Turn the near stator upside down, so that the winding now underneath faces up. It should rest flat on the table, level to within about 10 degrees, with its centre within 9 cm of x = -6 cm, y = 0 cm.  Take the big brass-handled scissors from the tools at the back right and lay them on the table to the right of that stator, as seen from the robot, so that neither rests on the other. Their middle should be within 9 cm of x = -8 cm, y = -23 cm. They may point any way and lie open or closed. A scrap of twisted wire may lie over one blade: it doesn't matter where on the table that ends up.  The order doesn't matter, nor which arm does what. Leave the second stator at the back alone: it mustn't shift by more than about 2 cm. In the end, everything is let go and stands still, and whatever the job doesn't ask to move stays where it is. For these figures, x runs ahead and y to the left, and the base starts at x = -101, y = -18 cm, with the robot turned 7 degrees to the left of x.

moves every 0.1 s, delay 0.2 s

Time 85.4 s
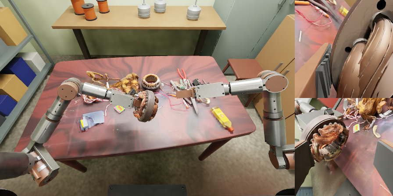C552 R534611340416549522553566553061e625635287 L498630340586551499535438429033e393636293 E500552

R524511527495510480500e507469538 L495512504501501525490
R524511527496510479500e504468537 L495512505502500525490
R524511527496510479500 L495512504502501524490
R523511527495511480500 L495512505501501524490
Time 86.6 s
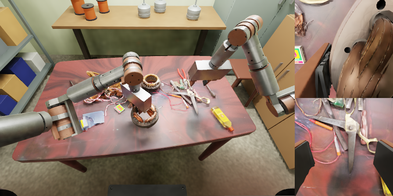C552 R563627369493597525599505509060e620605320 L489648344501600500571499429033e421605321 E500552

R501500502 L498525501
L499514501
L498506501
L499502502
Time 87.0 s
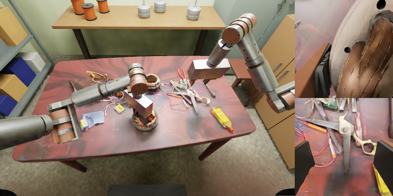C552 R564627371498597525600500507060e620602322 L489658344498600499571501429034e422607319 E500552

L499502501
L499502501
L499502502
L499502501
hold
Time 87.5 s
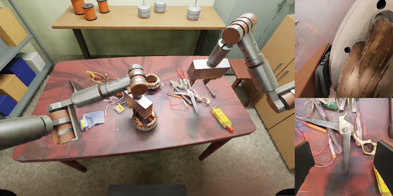C552 R564628371498597525600500507060e620602322 L489659344498600499570501429033e421608319 E500552

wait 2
L500501500
L500502500
L500502500
L500503500
L500503500
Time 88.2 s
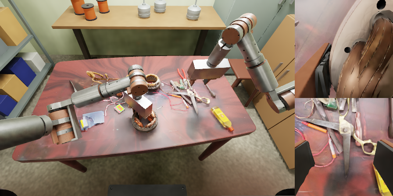C552 R564628371498597525600500507060e620602322 L489659344498600499570501429034e421608319 E500552

L500502500
L500502500e502506495
L500503500e502507494
L500503499
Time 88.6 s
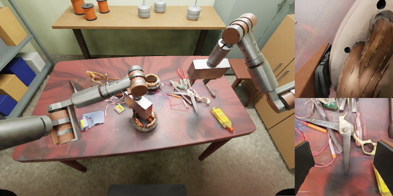C552 R564628371498597525600500507060e620602322 L489660344498600500570501429034e421608318 E500552

L500503500
L500503500
L500503500
L500500500
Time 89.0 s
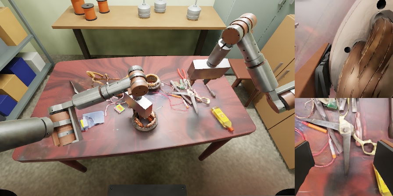C552 R564628371498597525600500507060e620602322 L489660345498600500570501429034e422609317 E500552

L500500500
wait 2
L500501500500500500526
L500500500500500500526
L500500500500500500518
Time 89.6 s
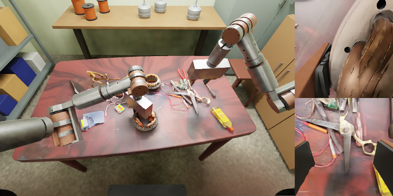C552 R564628371498597525600500507060e620602322 L490660345499600500570501428040e422609317 E500552

hold
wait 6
R501506496 L500488500
R502512493 L500476500
R504519489499499500489 L499460500
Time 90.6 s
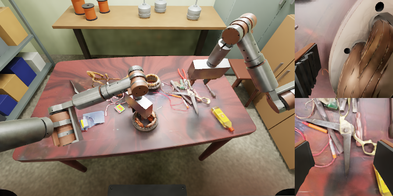C552 R564628371498597525600501507060e620603321 L489660345499600500570501428059e422609318 E500552

R504524486499499499489 L499448500500500498500
R505529484500500499487 L486449501500500488500
R505531483500499500490 L471455500500500479500
R506528484499499500491 L465468501500499479500
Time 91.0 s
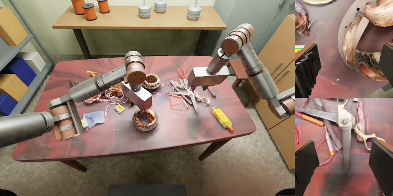C552 R565636366498597524600500508048e623607318 L489642344503600500569497428059e421605320 E500552

R505524486499500500493 L469475499500499481500e452518496
R503517490500500500494 L477484499500499487500e465512496
R502513493 L484489500500500491500
R501506497 L493495500500500496500
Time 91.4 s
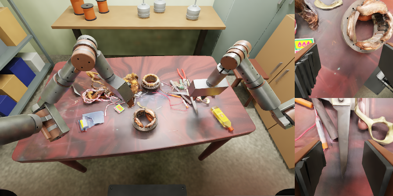C552 R567647360497597524600501509035e627614311 L475628345533595500567477429059e403611320 E500552

R501502498
hold
hold
hold
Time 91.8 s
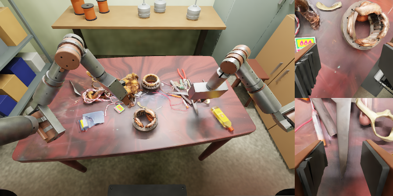C552 R567648359497597524600501509034e628615310 L474626344537593500565474428059e399613320 E500552

R500502498496500499500
R500505495493500499500
R500507493491500499500
R500508491489500499500
R500510492488500499500
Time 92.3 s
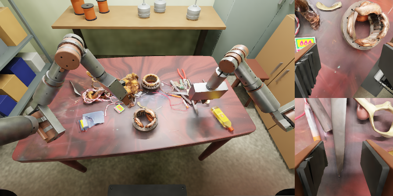C552 R568651357499598518600499508034e627615310 L474626344537593500565474428059e399613320 E500552

R500513492489500499500
R499515495493500500500
R499516498
R500515499
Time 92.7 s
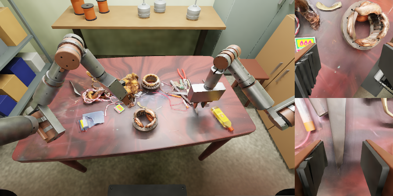C552 R568656354500600501600499508034e624615311 L474626344537593500565474428059e399613320 E500552

R500514499
R500508499500500499466
R501502499500500499466
R500500500500500500484
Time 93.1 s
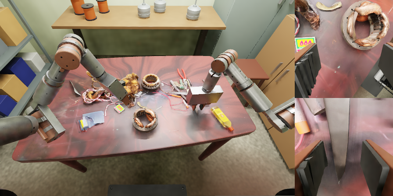C552 R568661354500600501600500508017e624617310 L474626344537593500565474428059e399613320 E500552

R500500500500500500484
R500500500500500500484
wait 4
R500488500
R500476500
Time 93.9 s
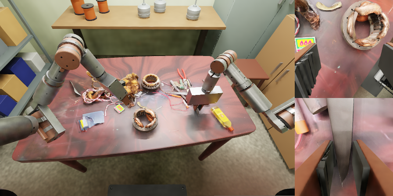C552 R568661354500600501600500508017e624617310 L474626344537593500565474428059e399613320 E500552

R501467496500496500490
R503460491501491501490
R506476481501483501490
R509495474501477501490
